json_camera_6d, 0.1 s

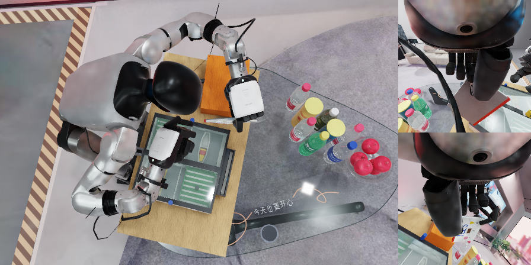R -26 6 1058, 62 -14 77, -1 -99 -17, 45, tips 7 80 205, -10 178 199, -14 78 131, -32 79 122, -51 87 115. L 114 -41 1056, -38 35 86, -17 -94 31, 9, tips -58 -106 196, -69 -156 185, -50 -79 119, -66 -79 108, -83 -83 96. Camera 1457, 0 -27 -96
{"right": {"position": [-0.026, 0.006, 1.058], "rotation": [-0.786, -0.098, 0.610, -0.011, -0.985, -0.172], "gripper": 0.045, "thumb": [0.007, 0.080, 0.205], "index": [-0.010, 0.178, 0.199], "middle": [-0.014, 0.078, 0.131], "ring": [-0.032, 0.079, 0.122], "little": [-0.051, 0.087, 0.115]}, "left": {"position": [0.114, -0.041, 1.056], "rotation": [-0.910, 0.023, -0.414, -0.166, -0.935, 0.312], "gripper": 0.009, "thumb": [-0.058, -0.106, 0.196], "index": [-0.069, -0.156, 0.185], "middle": [-0.050, -0.079, 0.119], "ring": [-0.066, -0.079, 0.108], "little": [-0.083, -0.083, 0.096]}}

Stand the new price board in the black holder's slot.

{"right": {"position": [-0.026, 0.006, 1.058], "rotation": [-0.787, -0.096, 0.609, -0.014, -0.985, -0.174], "gripper": 0.051, "thumb": [0.007, 0.079, 0.205], "index": [-0.010, 0.178, 0.199], "middle": [-0.014, 0.078, 0.131], "ring": [-0.032, 0.079, 0.122], "little": [-0.051, 0.087, 0.115]}, "left": {"position": [0.116, -0.041, 1.051], "rotation": [-0.915, 0.026, -0.403, -0.169, -0.931, 0.324], "gripper": 0.000, "thumb": [-0.058, -0.105, 0.196], "index": [-0.069, -0.156, 0.185], "middle": [-0.050, -0.079, 0.119], "ring": [-0.066, -0.079, 0.108], "little": [-0.083, -0.083, 0.096]}}
